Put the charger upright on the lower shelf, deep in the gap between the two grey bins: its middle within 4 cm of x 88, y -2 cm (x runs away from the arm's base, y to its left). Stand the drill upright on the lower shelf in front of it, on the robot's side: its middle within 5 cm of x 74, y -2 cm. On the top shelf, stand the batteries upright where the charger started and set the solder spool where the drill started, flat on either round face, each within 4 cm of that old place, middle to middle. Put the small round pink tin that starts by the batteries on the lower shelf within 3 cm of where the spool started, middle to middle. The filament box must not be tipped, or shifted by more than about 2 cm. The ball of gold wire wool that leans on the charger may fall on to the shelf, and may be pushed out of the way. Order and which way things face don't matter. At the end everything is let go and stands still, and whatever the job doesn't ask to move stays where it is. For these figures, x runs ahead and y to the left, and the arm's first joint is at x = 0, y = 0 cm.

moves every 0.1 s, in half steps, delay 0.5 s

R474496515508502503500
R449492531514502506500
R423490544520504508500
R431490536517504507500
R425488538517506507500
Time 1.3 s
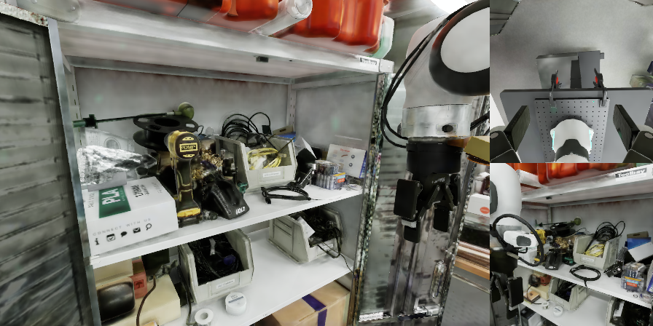C512 R580556341503599490590502544089e631462244

R420486545518506509500
R410482552520508510500
R424486541515506508500
R421486543516506510500
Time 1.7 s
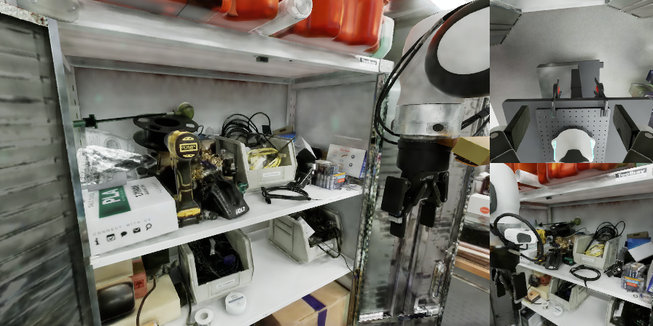C512 R572555346500600499590501544089e630461245

R418486546517506512500
R410484552519506513500
R425488543515506508500
R424488545516502510500
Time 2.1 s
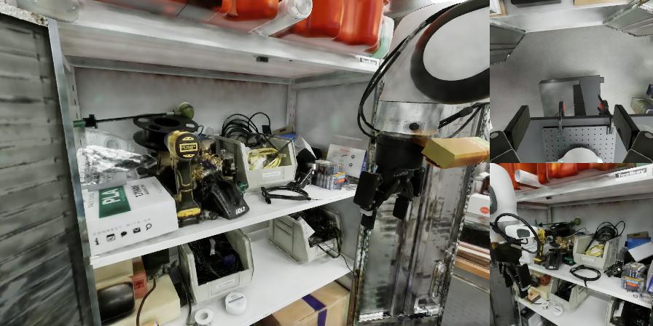C512 R563554352496600509590500543089e628461247

R421490552519500511500
R415488559523500511500
R430492547517500507500
R429494550520498508500
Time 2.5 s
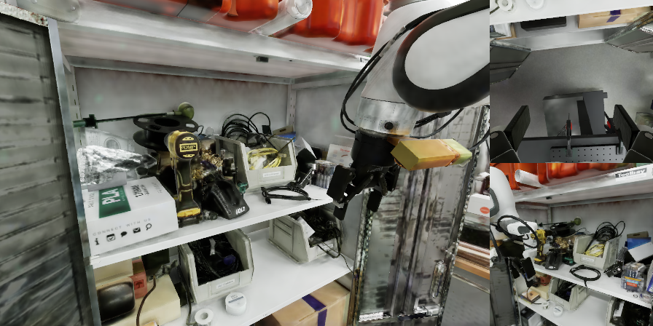C512 R551552358490598519591501541089e625460251

R425494556520496510500
R417494562524494513500
R431496551518494509500
R430498554519492511500
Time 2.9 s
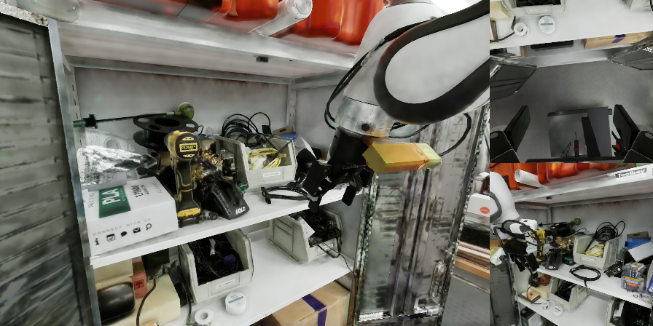C512 R542551364485595527591502542089e622459255

R427498560521490512500
R417498567525488515500
R437500553519492511500
R434504556519488511500
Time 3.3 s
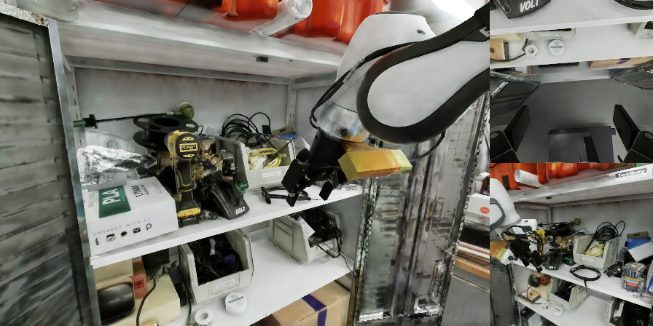C512 R530550371477590537588503547089e618458261

R430502562522484514500
R427502564522484514500
R424506568523480516500
R423508566523478516500
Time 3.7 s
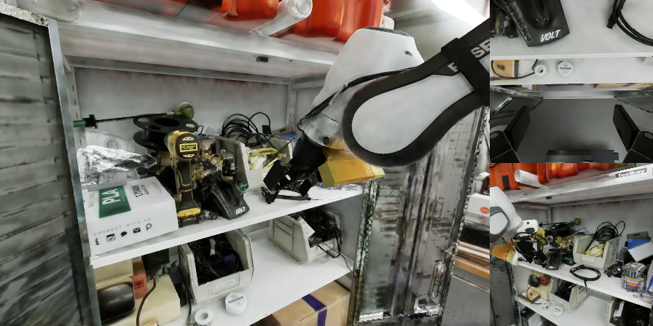C512 R521550377469584545585504552089e614459267

R428508563522478514500
R446506550518482509500
R455504546516484506500
R463500542516486506500
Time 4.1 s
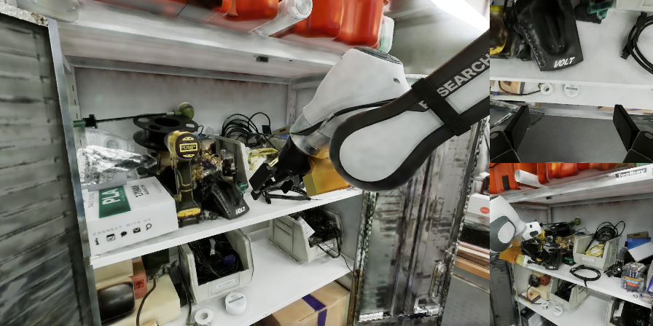C512 R512551384460576550581504559089e609460276

R466498541515486504500
R468498535513486505500
R470500530511488504500
R475498530511488504500
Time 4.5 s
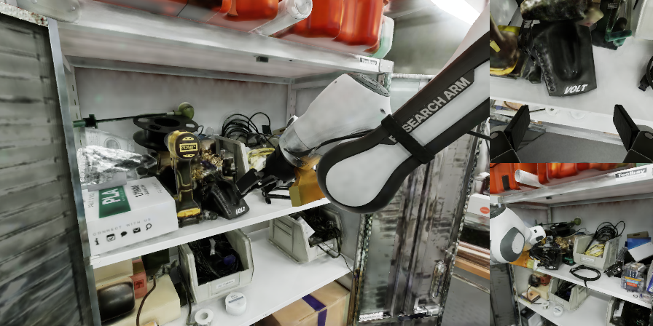C512 R504553390450569552575504566089e605462285

R476498529510488502500
R477498527510490502500
R479498526510490502500
R483496519508492503500
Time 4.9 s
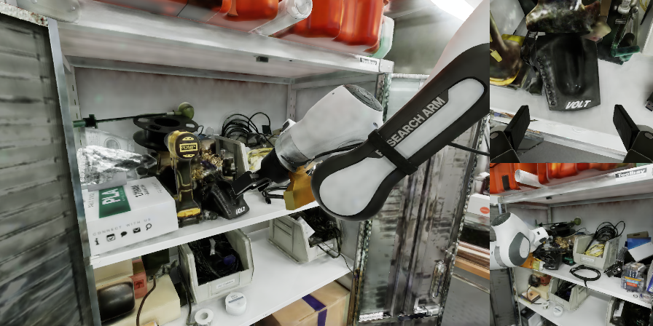C512 R500553393445565553572503570089e603464290

R488496517507494501500
R492496515506496499500
R493494512506496499500
R494494512504496498500
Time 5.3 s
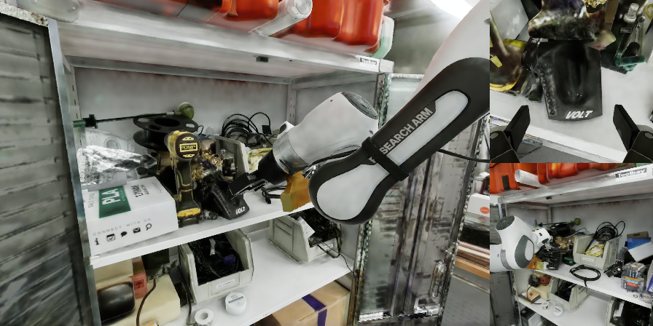C512 R497553395442562553569502572089e602466294

R494494510
R494496510
R497500508
R500502504
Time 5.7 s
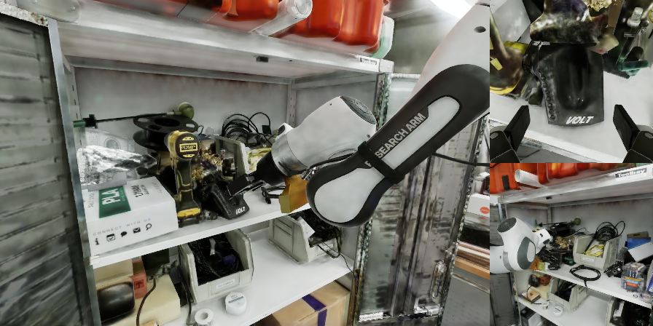C512 R497554396441561553568502573089e601467296

hold
hold
hold
hold
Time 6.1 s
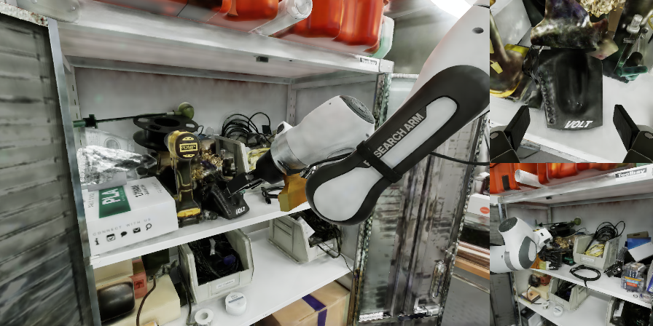C512 R496553397441560553567501574089e601467296

hold
R489514510
R479526521
R467534529
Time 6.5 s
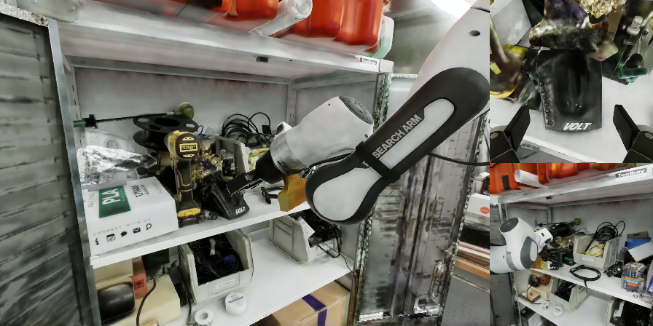C512 R496553398440560553567500575089e601467297

R458540533
R455540535
R455538535
R465526528
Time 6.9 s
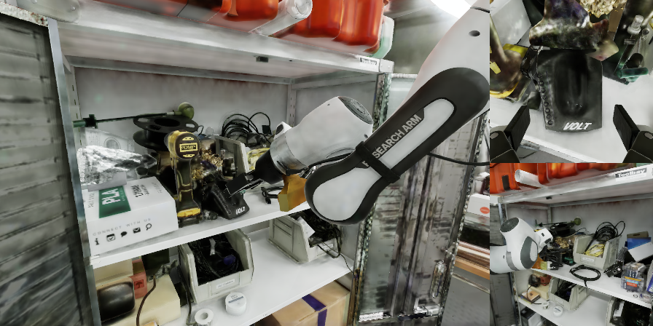C512 R495554398441561553567500575089e600468298

R476514520504502503460
R486504513504502503460
R493498508504502503460
R495498504502502504460
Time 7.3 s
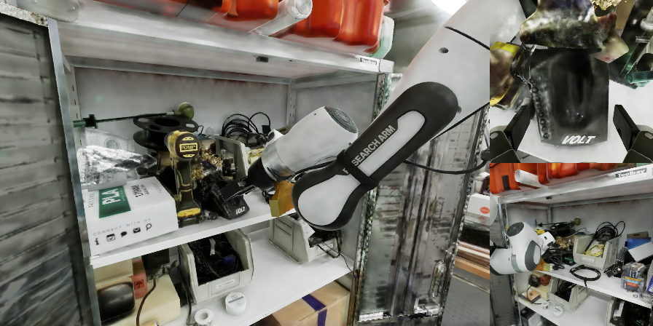C512 R490560402441562552566500575089e596471302

R495498504502502504460
R497498504
R496498502
hold
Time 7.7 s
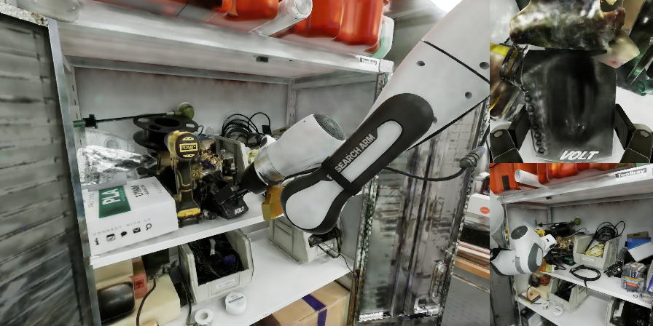C512 R488562404441562552567500575085e593474305

hold
R510488493496504495490
R523478487490508489490
R534468479486510485490
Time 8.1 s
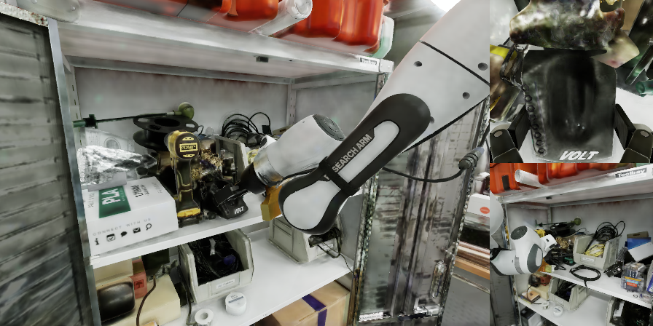C512 R488562405441561553567500574085e592474304

R547458473482514480490
R542460473486512485490
R533464475491508491490
R524476477493506495490
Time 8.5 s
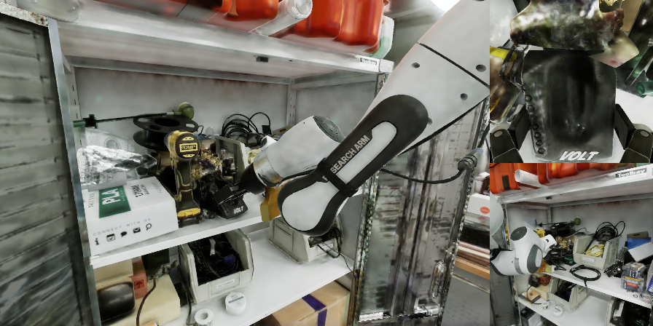C512 R488562405441561553568501574085e593473303

R524488480494506496490
R522494481494506496490
R522492481495506498490
R518490482495504498490
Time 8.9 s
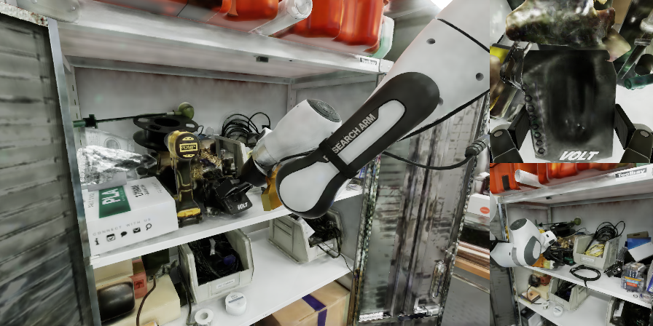C512 R491557404448567552570499571085e594471300

R515488486
R509492491
R505496496
hold
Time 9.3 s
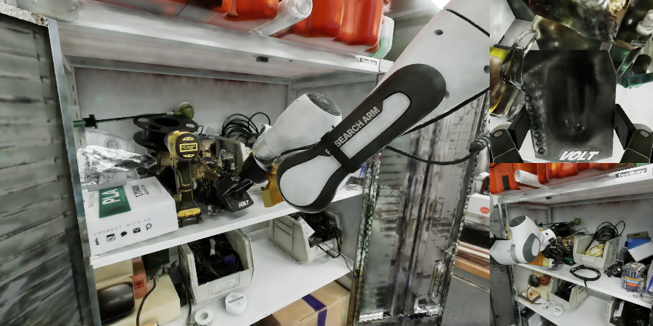C512 R492558403449569552571500570085e595470298

R498504505
R496504506
R496502506
R494502505
